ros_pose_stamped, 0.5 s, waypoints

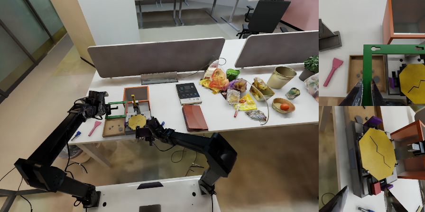R 333 1 113, 62 47 -63, 76 -16 63, 50. L 422 225 230, 64 2 -77, 2 -100 -1, 14. Camera -89 -68 831, 64 -3 -77, -9 -100 -3
right_pose: {position: {x: 0.3330, y: 0.0006, z: 0.1127}, orientation: {x: 0.632, y: 0.646, z: 0.424, w: 0.062}}
right_gripper: {position: 0.0501}
left_pose: {position: {x: 0.4217, y: 0.2254, z: 0.2297}, orientation: {x: -0.940, y: -0.007, z: -0.341, w: 0.006}}
left_gripper: {position: 0.0135}

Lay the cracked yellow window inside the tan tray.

right_pose: {position: {x: 0.3230, y: 0.0348, z: 0.1066}, orientation: {x: 0.587, y: 0.596, z: 0.480, w: 0.263}}
left_pose: {position: {x: 0.4217, y: 0.2251, z: 0.2296}, orientation: {x: -0.940, y: -0.007, z: -0.341, w: 0.005}}
left_gripper: {position: 0.0001}
